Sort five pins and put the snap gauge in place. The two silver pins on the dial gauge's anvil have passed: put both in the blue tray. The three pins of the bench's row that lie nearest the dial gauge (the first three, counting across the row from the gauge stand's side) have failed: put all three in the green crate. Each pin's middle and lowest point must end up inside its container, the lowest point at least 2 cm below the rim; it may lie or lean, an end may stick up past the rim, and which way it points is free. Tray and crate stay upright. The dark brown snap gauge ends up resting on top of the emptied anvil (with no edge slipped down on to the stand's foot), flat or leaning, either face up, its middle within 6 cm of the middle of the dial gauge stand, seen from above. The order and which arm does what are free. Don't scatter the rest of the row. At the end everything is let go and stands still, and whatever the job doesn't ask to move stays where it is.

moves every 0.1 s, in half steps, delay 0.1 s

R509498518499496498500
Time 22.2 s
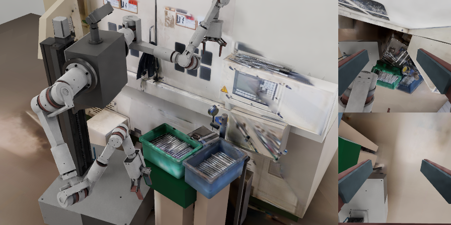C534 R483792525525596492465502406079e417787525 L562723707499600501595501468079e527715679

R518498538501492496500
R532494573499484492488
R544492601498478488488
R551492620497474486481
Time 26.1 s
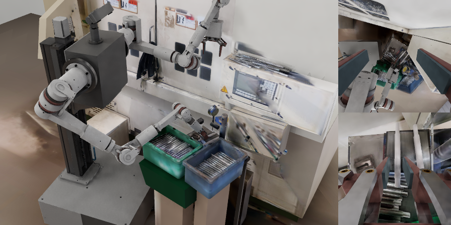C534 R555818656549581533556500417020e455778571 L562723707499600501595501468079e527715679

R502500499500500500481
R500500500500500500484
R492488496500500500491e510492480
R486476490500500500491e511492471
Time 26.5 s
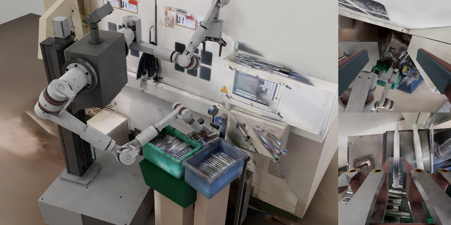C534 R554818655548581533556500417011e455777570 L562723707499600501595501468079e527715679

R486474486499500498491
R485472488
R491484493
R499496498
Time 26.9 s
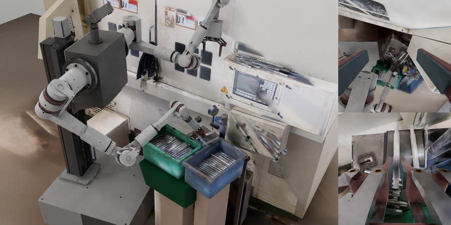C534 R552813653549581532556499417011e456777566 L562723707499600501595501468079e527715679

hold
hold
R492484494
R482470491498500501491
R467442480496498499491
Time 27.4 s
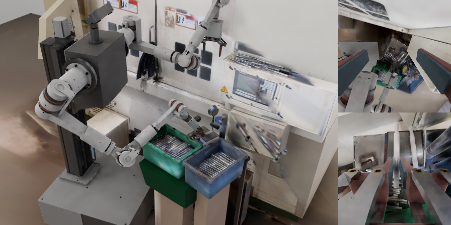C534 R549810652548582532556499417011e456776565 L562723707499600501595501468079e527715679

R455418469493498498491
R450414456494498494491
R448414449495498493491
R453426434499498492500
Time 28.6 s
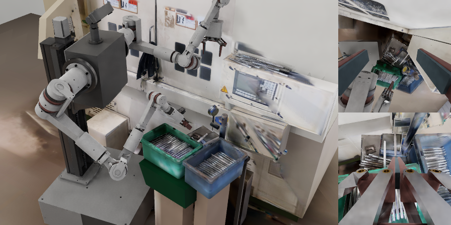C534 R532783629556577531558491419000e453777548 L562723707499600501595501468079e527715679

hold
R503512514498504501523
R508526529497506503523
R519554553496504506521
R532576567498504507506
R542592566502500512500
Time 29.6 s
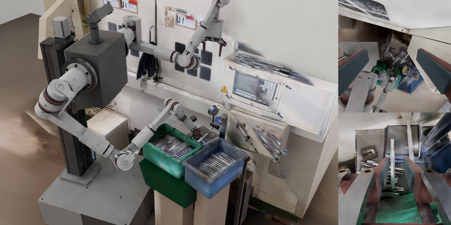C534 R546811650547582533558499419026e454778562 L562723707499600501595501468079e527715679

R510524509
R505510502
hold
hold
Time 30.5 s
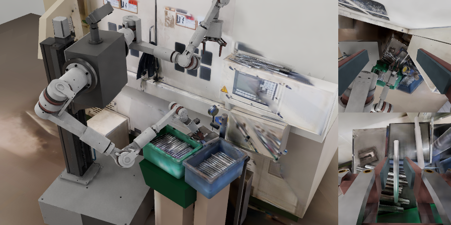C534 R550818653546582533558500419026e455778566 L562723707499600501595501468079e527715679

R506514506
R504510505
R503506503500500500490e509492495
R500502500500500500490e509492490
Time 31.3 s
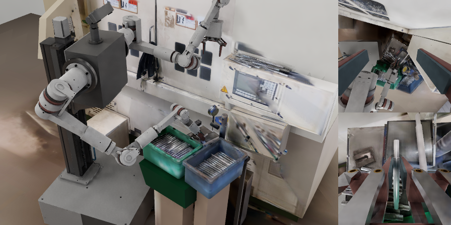C534 R551820654546583532558499419011e457776566 L562723707499600501595501468079e527715679

R500466500500500500490
R501464497
R500478500
R501494502
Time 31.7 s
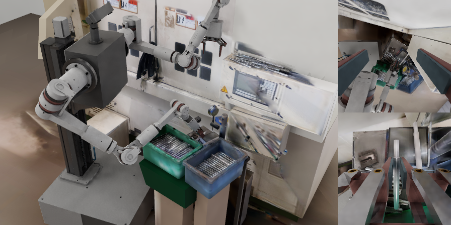C534 R551814654547583532558498419011e458775565 L562723707499600501595501468079e527715679

hold
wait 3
R498486505509498507490
R496472512515498514490
R495448517526496525490
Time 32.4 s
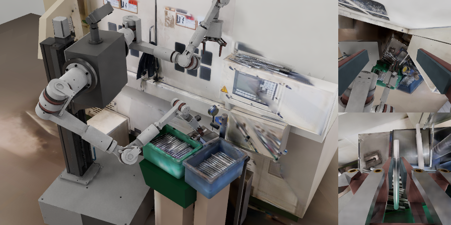C534 R550810656542583538559507419011e460773566 L562723707499600501595501468079e527715679

R491426522536492536490
R493420511534494537490
R494424500530494536490
R496434476520494533490
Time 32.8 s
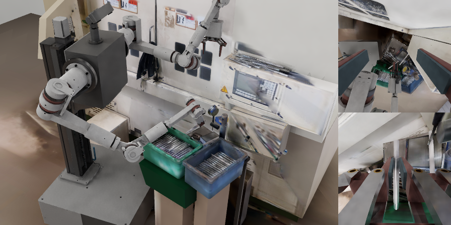C534 R547795658516579560556543429011e466766566 L562723707499600501595501468079e527715679

R497440455513492529490
R506462421496492518490
R515480393484494510490
R529496390480494503490
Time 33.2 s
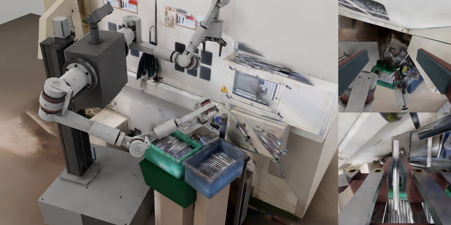C534 R546786643499580559552551432011e474756563 L562723707499600501595501468079e527715679

R540510392475494496490e522460479
R548522396473494490490e516470486
R553526403476494487490
R555536404473494484490
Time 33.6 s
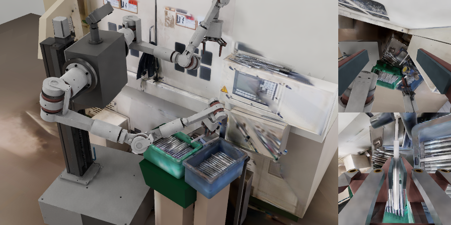C534 R556790621501590544559535427011e478748558 L562723707499600501595501468079e527715679

R557542403472494482490
R553548417473494484490
R549556429474494486490
R540568456477492489490
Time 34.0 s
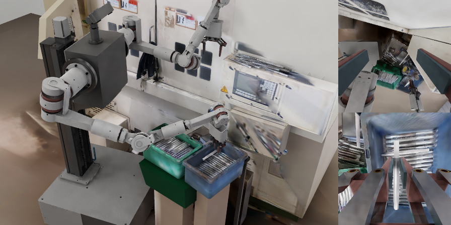C534 R569801601512596524566510425011e479746556 L562723707499600501595501468079e527715679

R530580483480492490490
R515560495487496494490
R502538499
R502518499500500500514e494512519
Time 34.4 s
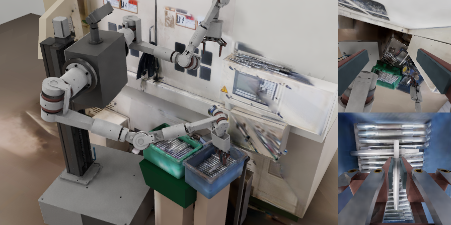C534 R573814598516598515568500427011e478748559 L562723707499600501595501468079e527715679

R500506500500500500512e496510518
R500500506502500499510
hold
hold
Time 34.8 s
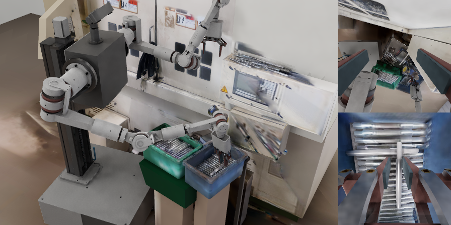C534 R574815598517598515568499427021e478749561 L562723707499600501595501468079e527715679

hold
hold
hold
hold
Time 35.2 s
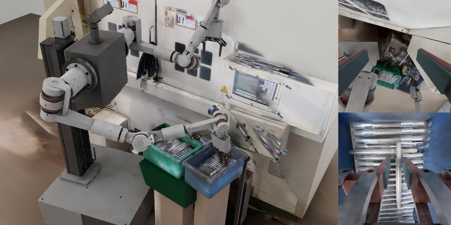C534 R573815598517598515568499427021e478749561 L562723707499600501595501468079e527716679

R494484500 L494518496498502501500
R486466503 L489534493496504499500
R474434505502502495500 L478570485493506498495
R462408505506502492500 L469600479491508499495e466596495
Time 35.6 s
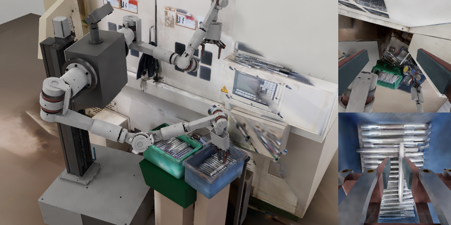C534 R570807599518597515568499427021e476751559 L560731705500600497594499465078e523723678

R450400507506502487500e473538484 L463616475490510501492e456608501
R443396512505504485500e473542495 L463622475490510501495
R430404523510508480500 L462624471490510501494
R422410526510510475500 L463624468490510501500e423600500
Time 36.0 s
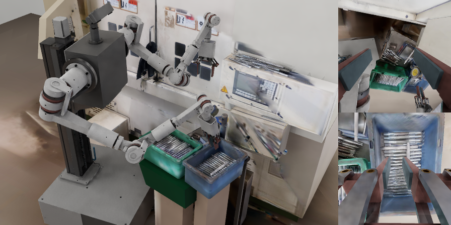C534 R557784603530594519565495424021e470760556 L553756699500599490591496458070e511744676

R424438538508510474500 L466624465491508503500e422598508
R432456554503512473500 L470626468492508503500
R450492579497510480500e469542556 L472624463493510505500
R470520602492508484500e476530570 L476624457496510506500e423580529
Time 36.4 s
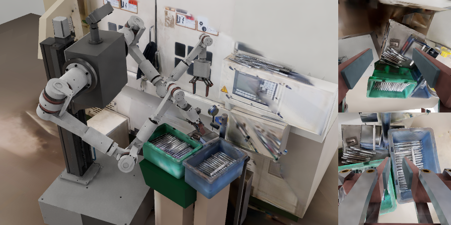C534 R543775613548586517556485418021e462770560 L547783691497598482588494452068e494762677

R493548600497504491500 L482626460498510507500e428572532
R512566589501500496500 L483626459499510509500
R526584567506498500500 L488620460497510510500
R535592558511492500500e475522496 L492616458495512510500
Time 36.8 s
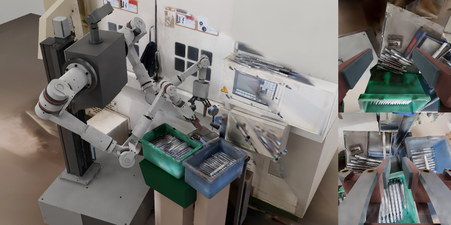C534 R546787634553583518554483418021e457775569 L546809681492598480584496446068e481773681

R543600549514492504500e483516487 L496592470497510510500
R546600541514492504500 L496568478499510509500
R536580530511494502500 L498542488499506504500
R525562523508496504500 L496524495
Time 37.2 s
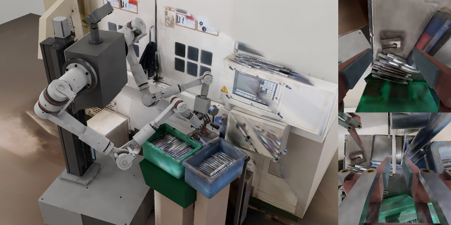C534 R555807642551581529559492420021e454779569 L545825675485597480580500440068e477776683

R516538516 L497510499
R511520507e511492488
R506508504e510494486
hold
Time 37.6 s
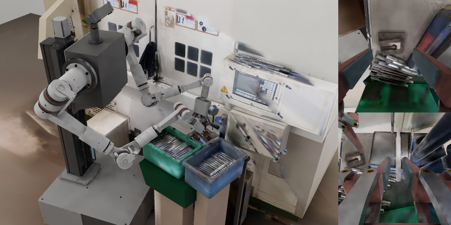C534 R558812646550581531561494421021e453779569 L545826676485597480580499440068e476777684

hold
hold
R500504494502502499500 L503508508498486501500
R499510490 L505514513498474501500
R503516497 L500518506500486500500
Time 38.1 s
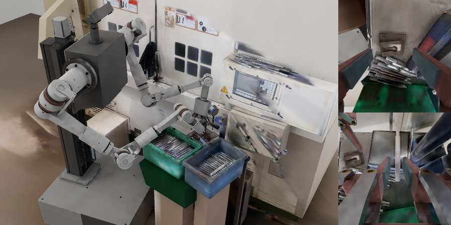C534 R557814644549581531560494420021e454779569 L546828677487597478586500448068e476777684

R510518505 L497522497
R511518507e510492492 L496522495
R509518507e512490492 L496522495
R510514503 L497516497
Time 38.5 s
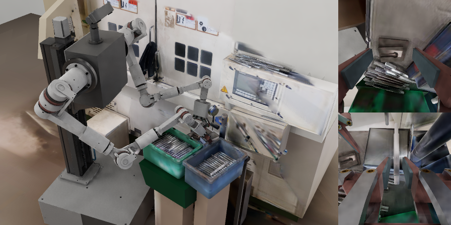C534 R560817646550581532560494420021e454778568 L546832677488597478586499449068e474778684

R505510502 L497512497
R503504503500500500494 L497506499500500500489
R502502499500500500494 L498502501500500500489
R500502500500500500481e508494487 L500502500500500500466
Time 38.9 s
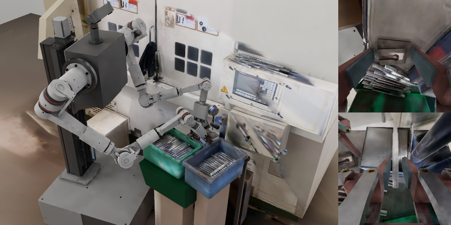C534 R561819646550581531559495420017e455778567 L545834677488597478586499449057e473778684

R500502500501500502484e509492484 L500500500500500500473
R494488494500500500490 L503482503500498500476
R486476490500500500491 L505466507500500500476
R483472489500500500490 L507462508500500500476
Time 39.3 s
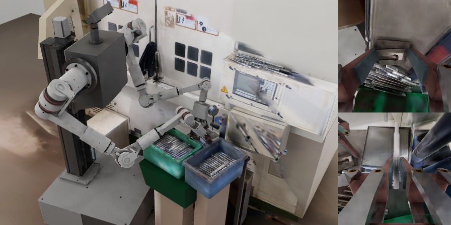C534 R559817645549582531560494420011e455777565 L544831677486596477586500449055e474778684

R483472489 L508462510
R492484494 L506478504
Re506494487 L503494501
Re507494489
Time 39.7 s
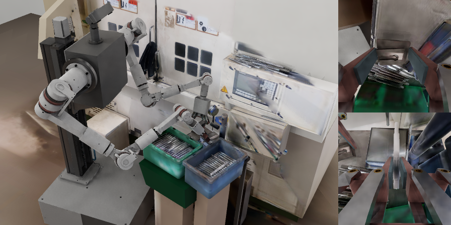C534 R557813643550581531559495420011e455777564 L545826678487597477586500450055e476777683

hold
hold
hold
R487492511497500503491 L503494497500490500490
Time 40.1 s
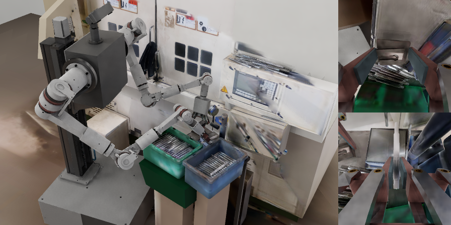C534 R557813643550581531559494420011e456777564 L545826678487597477586500450055e476777683

R474484522496500506491 L504488494500478500490
R454466531494500506491 L507474491500458500490
R439450537490500508491 L511464490500440500490
R441438519494500500491 L516462484500432500490
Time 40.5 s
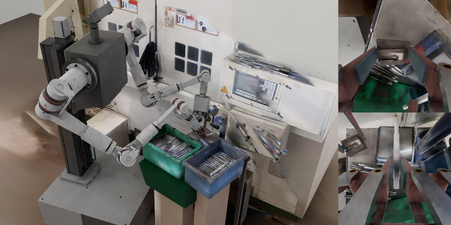C534 R547807648545586526559494419011e457775565 L548821676495597475598500481055e475777683

R446434496497500492491 L518462479500428500490
R454438459502502487491 L528474465499436498490
R463436432506502481491 L535488456499444498490
R474442408508504476491 L541498447500448500490
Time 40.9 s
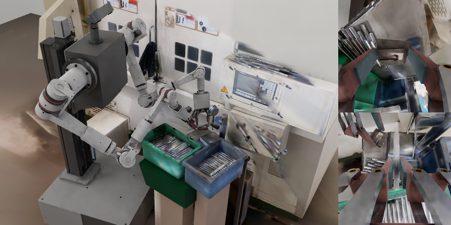C534 R537792642553580526557488419011e454777559 L554814669509596475594500533055e472778684

R482448394511504473491 L547506441502448499490
R495468391510500481490 L536516453502466499490
R506484392510500486491 L525522463500484500490
R525506398508498493491 L514524480500492500490
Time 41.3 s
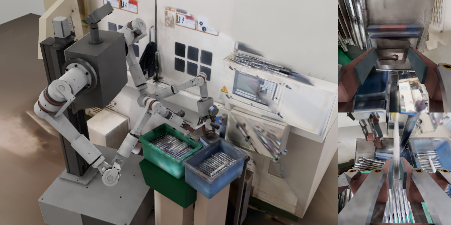C534 R536783620566568532555486417011e443782540 L562818659516596478582500558055e472778684

R540532399507492502491 L507524489
R558552405505490509491 L501514496500500500514
R569570412503490514491 L498504501501500502508
R565576437500490517491 L500502500500500500506
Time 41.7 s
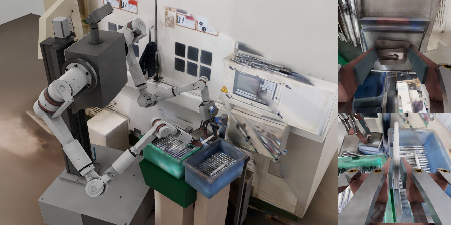C534 R547794600559570541562492422011e437780527 L563821657516596479582499558062e472778684

R560578455497492520490
R551578488493492522490
R541576513491494522490
R524552515494496513490
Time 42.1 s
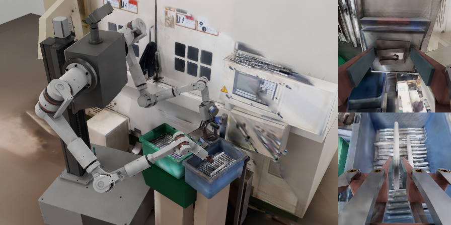C534 R558811595545580540567499426011e444776528 L563821657516596479582499558062e472778684

R509532507e509504525
R503518503499500503514e500508517
R501506502501500502512
R501498502502500499510
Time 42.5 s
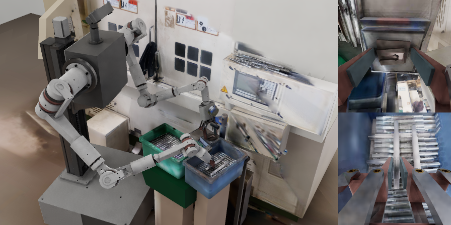C534 R560815597543581539568500427021e448775532 L563821657516596479582499558062e472778684

hold
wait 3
R497480497 L496484506
R494460494 L491466510
R486422486 L460464531506508504487
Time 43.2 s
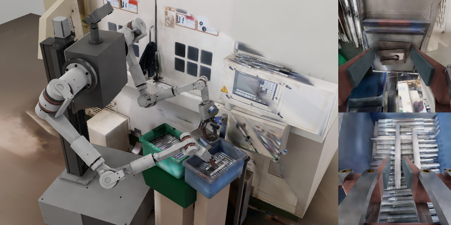C534 R559812597543581540568500427021e449774531 L561818658515597479581500558062e472779684

R477392478 L429468551513514506487
R475380473 L411478561515518507475
R474382469e523474492 L395492569519520510483
R481414475e517486505 L405512561516518509479
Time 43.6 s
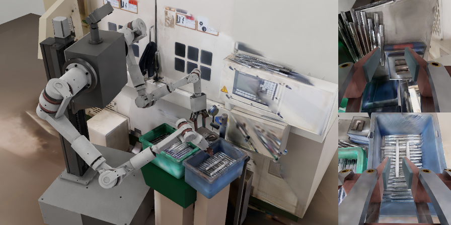C534 R553787590542582539568500426021e452769526 L542813671507599489589499546033e466781686

R489444487 L420526550513516508488
R494476494 L454548527508508504493
R499494498 L487564505e466522531
Re504506518 L494548502e483516525
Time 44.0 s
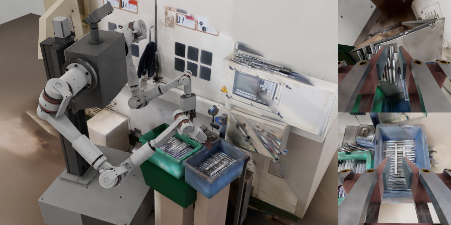C534 R551780589543581540568500427021e454767527 L532822677504600494592499540021e458786690

Re504510522 L499526503
L500512500
hold
hold
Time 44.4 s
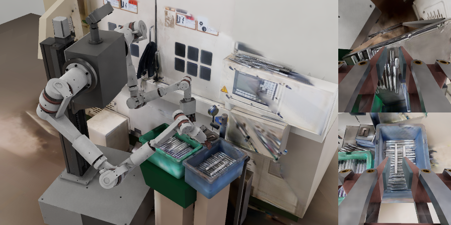C534 R551780589543581540568500427021e454768529 L532825678503600494592499540021e456787693

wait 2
L497516497503500501500
L496532495
L497530497
L498524501
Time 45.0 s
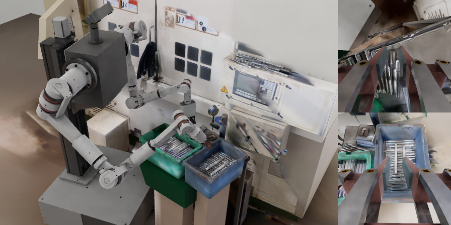C534 R551780589543581540568500426021e454768529 L532830677503600495592499540021e454788694

L501518496
L503512490
L503506490500500500494
L503502490500500500494
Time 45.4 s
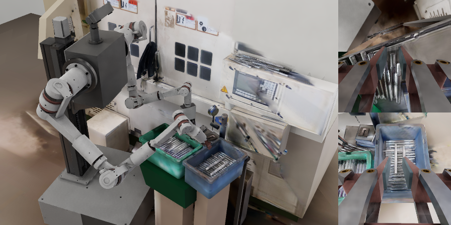C534 R551780589543581540568500426021e454768529 L532833676503600496592499540020e453788694

L502502495500500500480
L501500497500498500483
L499486498498500501490
L498468501498500501490
